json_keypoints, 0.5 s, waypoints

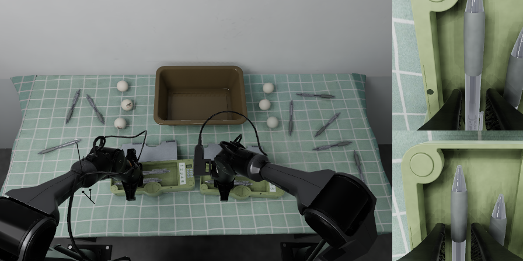R 220 -80 45, -2 -1 -100, 100 -7 -2, 19. L 226 170 46, 0 -13 -99, 100 7 -1, 17. Camera 4 12 871, 42 -2 -91, -2 -100 1
{"right": {"points": [222.5, -78.7, 165.0, 201.3, -78.6, 45.4, 239.7, -81.4, 44.7]}, "left": {"points": [226.4, 186.1, 165.3, 244.2, 171.2, 46.1, 207.5, 168.7, 46.6]}}

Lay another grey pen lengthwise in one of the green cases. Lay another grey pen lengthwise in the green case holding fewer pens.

{"right": {"points": [219.2, -134.6, 207.8, 198.6, -132.7, 88.1, 235.9, -139.1, 87.6]}, "left": {"points": [242.9, 221.5, 206.9, 262.0, 208.4, 87.6, 224.0, 204.6, 88.1]}}
